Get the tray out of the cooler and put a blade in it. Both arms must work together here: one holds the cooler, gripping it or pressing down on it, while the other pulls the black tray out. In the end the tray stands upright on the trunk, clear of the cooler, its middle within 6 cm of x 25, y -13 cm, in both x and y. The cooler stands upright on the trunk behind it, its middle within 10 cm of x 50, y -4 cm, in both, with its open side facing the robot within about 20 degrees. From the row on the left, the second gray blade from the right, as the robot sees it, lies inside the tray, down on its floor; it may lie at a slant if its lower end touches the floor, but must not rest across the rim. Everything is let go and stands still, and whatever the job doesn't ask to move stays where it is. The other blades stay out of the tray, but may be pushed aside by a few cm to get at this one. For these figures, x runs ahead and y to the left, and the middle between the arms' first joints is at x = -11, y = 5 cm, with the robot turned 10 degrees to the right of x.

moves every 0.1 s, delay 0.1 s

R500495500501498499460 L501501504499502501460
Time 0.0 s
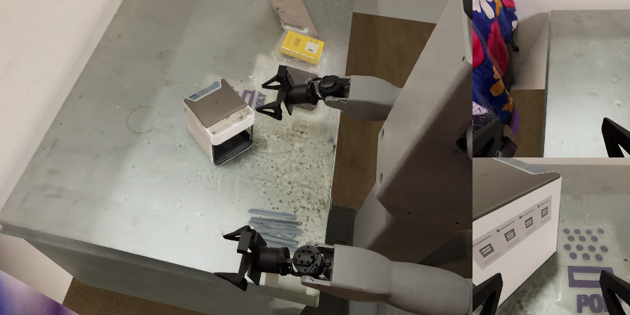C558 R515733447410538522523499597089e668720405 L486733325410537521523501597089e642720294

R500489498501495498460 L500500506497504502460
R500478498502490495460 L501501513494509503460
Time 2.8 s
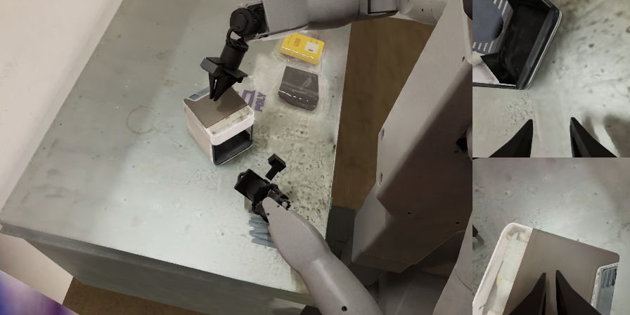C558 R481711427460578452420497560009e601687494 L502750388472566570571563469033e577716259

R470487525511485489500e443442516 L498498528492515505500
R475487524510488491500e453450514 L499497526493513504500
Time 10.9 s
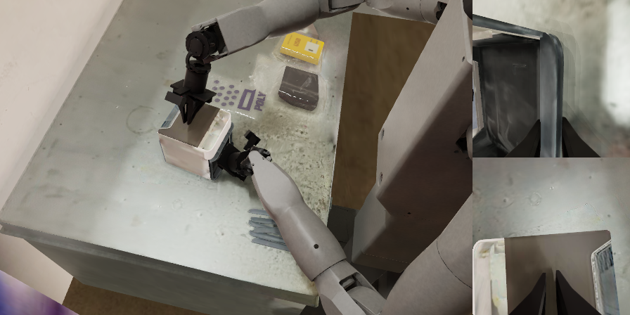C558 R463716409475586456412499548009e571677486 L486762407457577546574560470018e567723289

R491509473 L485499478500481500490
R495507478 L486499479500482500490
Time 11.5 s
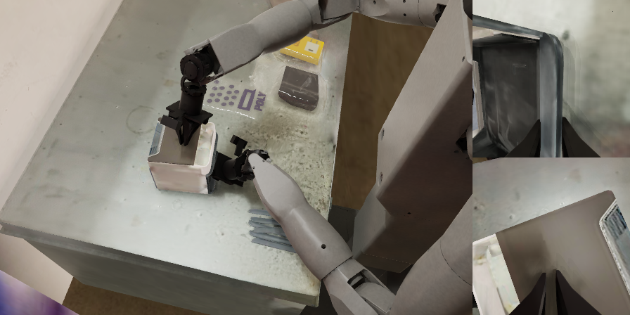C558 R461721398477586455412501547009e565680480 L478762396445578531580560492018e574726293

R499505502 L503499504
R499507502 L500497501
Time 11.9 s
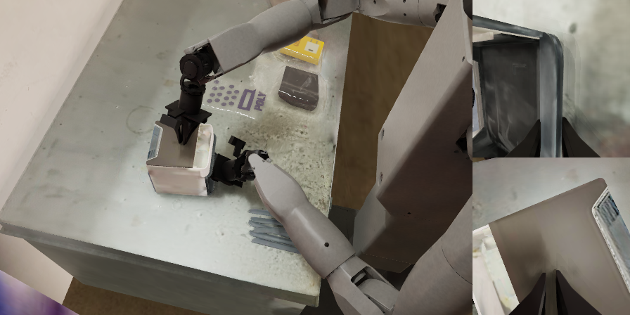C558 R461722398476586455412500547009e565679480 L478762396445577531580560492018e576727295

R499510502e498495503 L509500502
R501509503 L513498503
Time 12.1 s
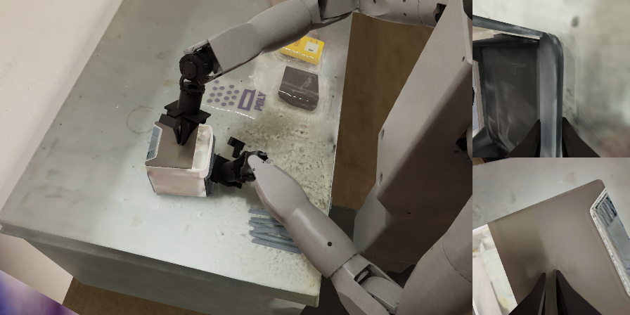C558 R460722398475585454412499547009e565679481 L478762395444577530580560493018e579727296

R502509504 L523499499
R502509503 L534501498e536505501
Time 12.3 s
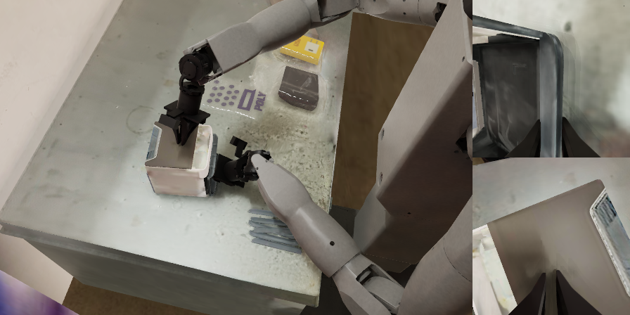C558 R460722398475585454412499547009e564678481 L480762395444577530580560494018e581728296

R502509503 L540501498e544505502
R503509503e499494504 L542502499
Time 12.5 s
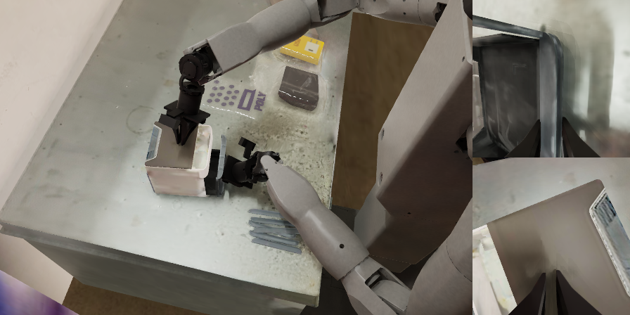C558 R459722398475585454412499547009e564678481 L487762394444577530579561493018e586728295

R502508502e498492504 L527500499
R502508503 L525500497e531501504
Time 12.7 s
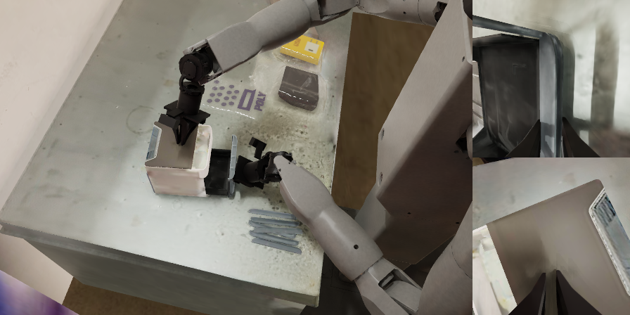C558 R459722398475585454412499547009e564677482 L494762394444577530580560494018e593729294

R502508503 L531499498e539500505
R503508503 L528502498
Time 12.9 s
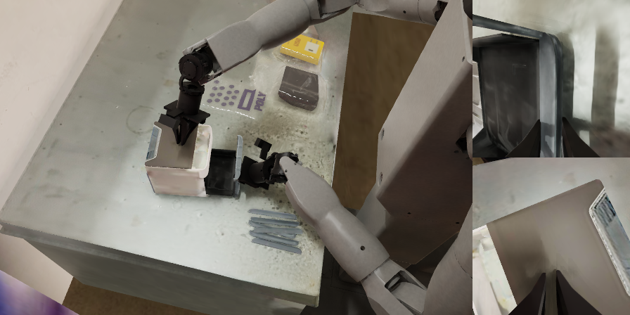C558 R459722398475585454412499547009e564676482 L498762394444577530579561493018e598729294

R503508503 L531502499
R503509502e499495503 L516501497e515499498
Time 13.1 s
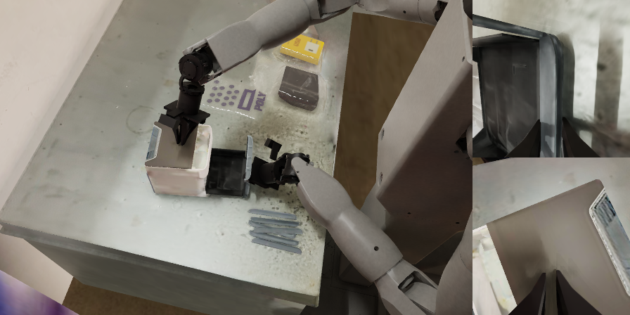C558 R459722398475585454412499547009e564675482 L505762394444577531580560493018e604729294

R503508502e498493503 L521500496e519498495
R502508503 L513499494
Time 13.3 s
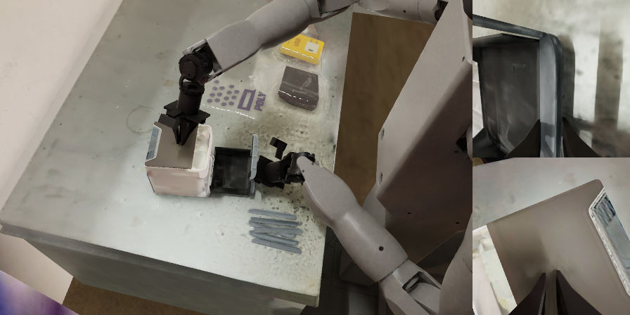C558 R459722398475585454412499547009e563674483 L508762395445577531580560493018e607729293

R503508503e500499501 L509501495e503499493
R503508503 L509499497499504500490
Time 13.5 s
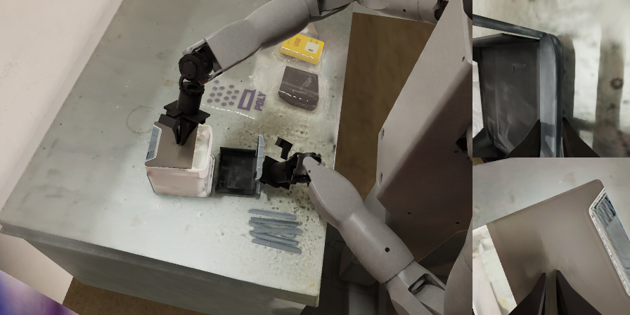C558 R459722398475585454412499547009e563673483 L512762394445577532580560493018e609728292

R503508503e500499501 L507501496499504500490e499498489
R503508502 L512500497499506501490e509498491
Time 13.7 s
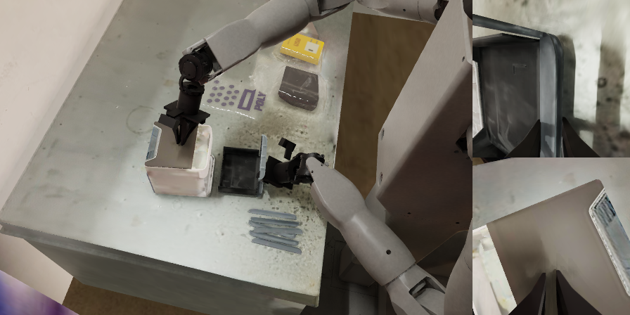C558 R459722398475585454412499547009e563673483 L515762394446578533580559491018e608728290

R503500503 L515498500499512501490
R503493502 L520501504499517500490
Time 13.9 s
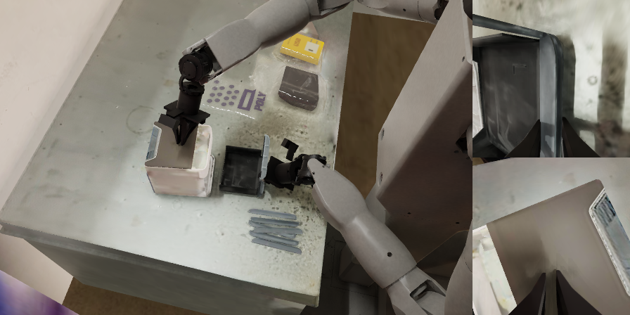C558 R459722398475585454412499547009e563672484 L517762395447577535579560487018e608728287

R505481508 L516501504499519500490
R505468513e501474517 L510499503499519501490
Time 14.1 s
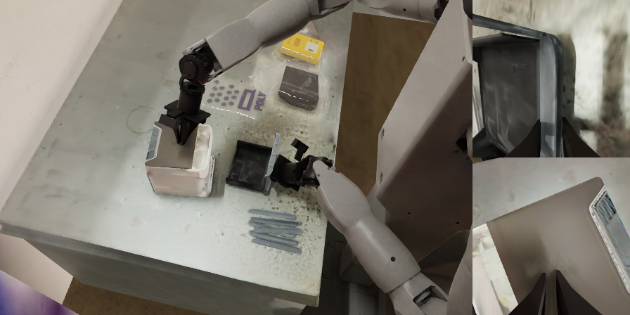C558 R460721399476586456412500547009e563671484 L522762397452577542577560477018e608727284

R501472511e499474515 L507500500499512500490
R499472520 L507500501499510500490
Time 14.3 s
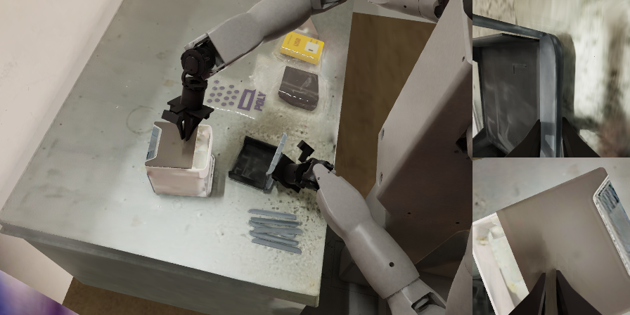C558 R463719401478587456412501548009e564668487 L524762398458577547573560468018e606726280

R504477527 L507499502499512501490
R509483525 L508499504499514501490
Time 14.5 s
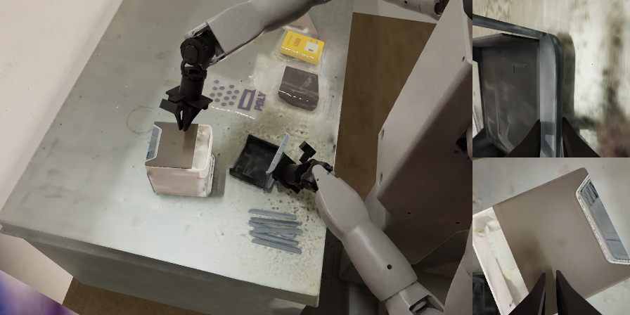C558 R462714405476587456412500548009e565664490 L526762398461577550571560463018e604726278

R508487532 L506500501499512501490
R509487533e518478521 L505499501499511500490
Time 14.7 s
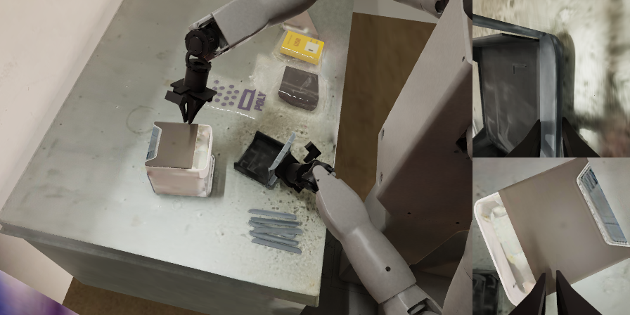C558 R465713411476587456412500548009e568662494 L529762400466577553567560457018e602726277

R510487533e519476522 L506498503499512501490
R504486523 L503498502499508501490
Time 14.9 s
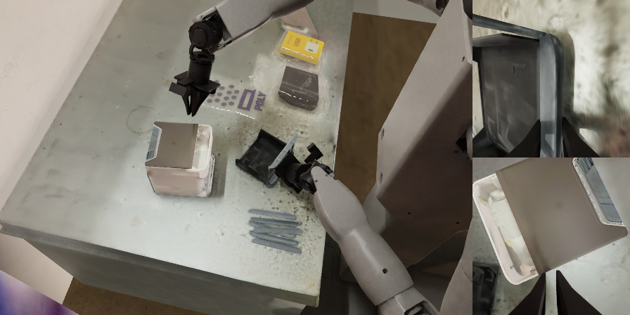C558 R468713417477587456412501548009e572659497 L530762400470578556564560451018e599725275

R501485519 L499499500500504501490
R505488516 L498499500500503501490
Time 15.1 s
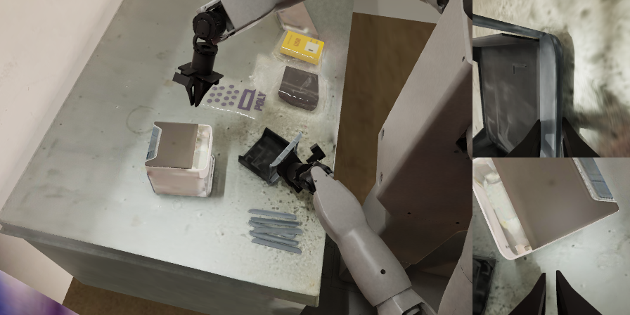C558 R468712424476587457413500549009e575656501 L531762401473578557562560448018e598725274

R506490514 L498499500500503501490
R504491513 L499499500499503501490
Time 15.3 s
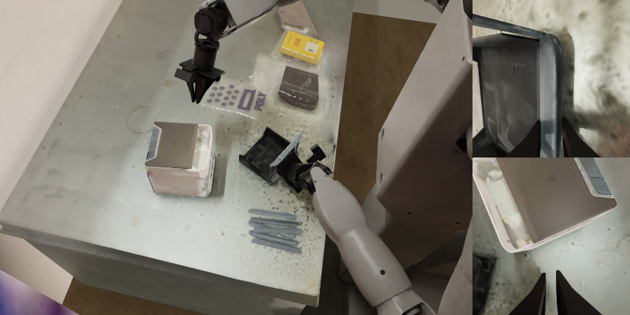C558 R470711425476587456412500548009e577655502 L532762401473577558561560448018e598725274

R502491513e507486508 L499499500499503501490
R502491508e504486506
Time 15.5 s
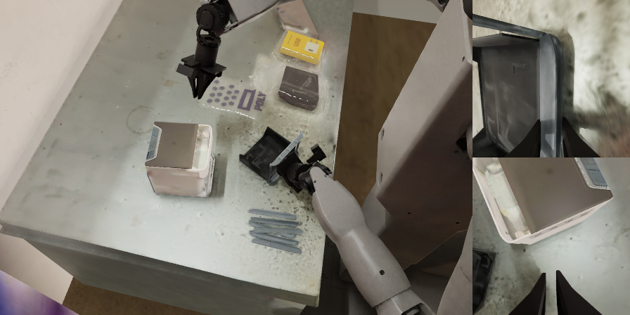C558 R471710429476587457412500548009e579654503 L532762401474577558560560447018e597725274

R500488505 L498499499
R498487504 L497499499
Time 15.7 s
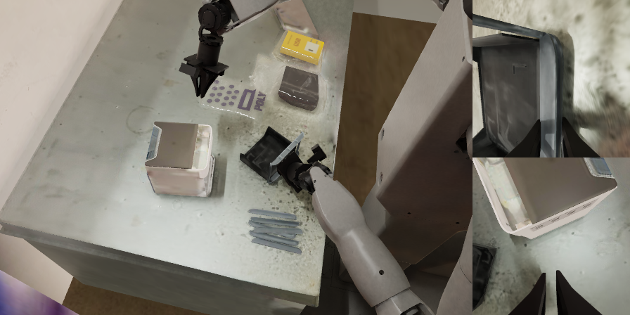C558 R472711431477587457412501548009e580651504 L532762401475578558559560446018e597725274

R500490504 L497499499
R501491504 L497499499
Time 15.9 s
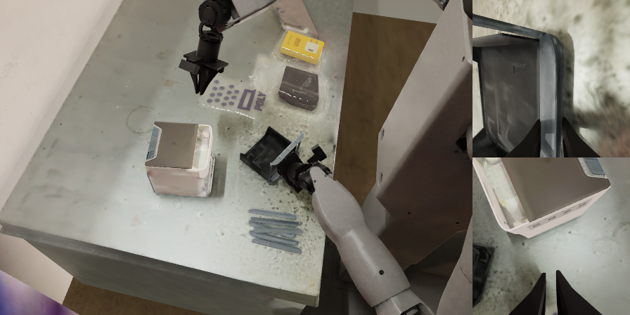C558 R472710432476587457412500548009e581651505 L532762401475578558559560445018e597725274

R501491504 L498500499
R500492501
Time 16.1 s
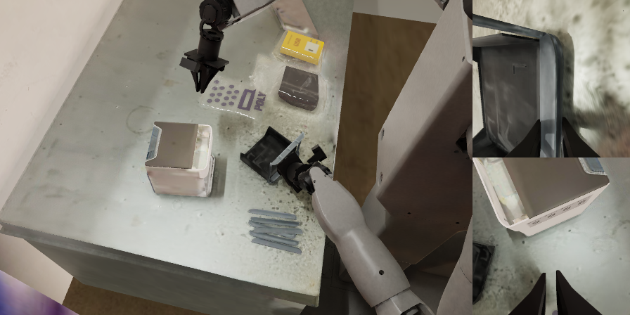C558 R472710433476587457413500548009e581650505 L532762401475578558559560445018e597725274

R499493499e499493502
R499493497e498493501
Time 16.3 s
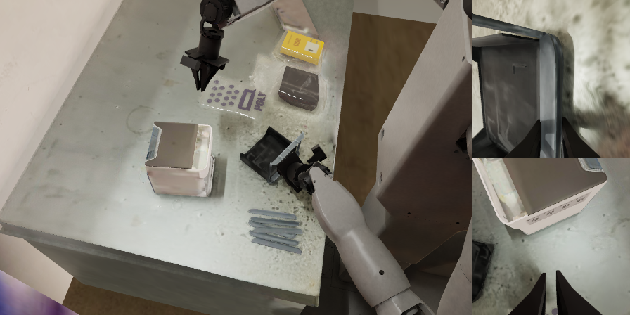C558 R472710434476587457413500548009e582650506 L532762401475578558559560445018e597725274

R498490497
R498491497
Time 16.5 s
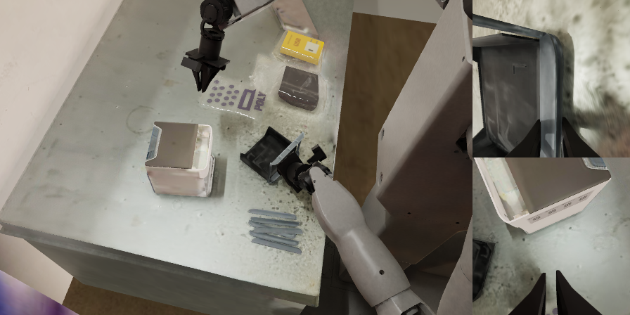C558 R473710434477587457412500548009e582649506 L532762401475578558559560445018e597725274

R498492497
R499495497
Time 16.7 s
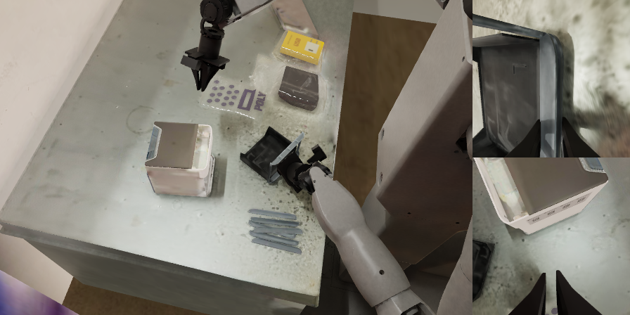C558 R473709434476587457412500548009e582649506 L532762401475578558559560445018e597725274

R499496498
R499497499
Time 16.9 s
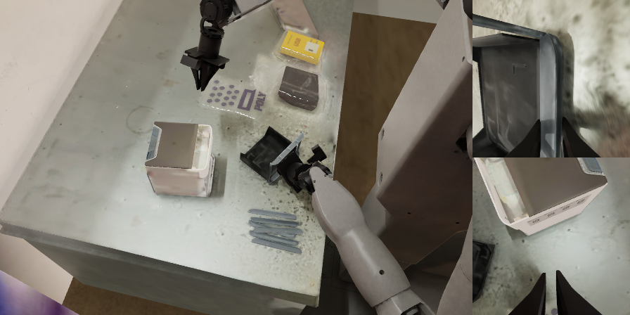C558 R472708434476587456412500548009e582648506 L532762401475578558559560445018e597725274

R500499499
R500500500
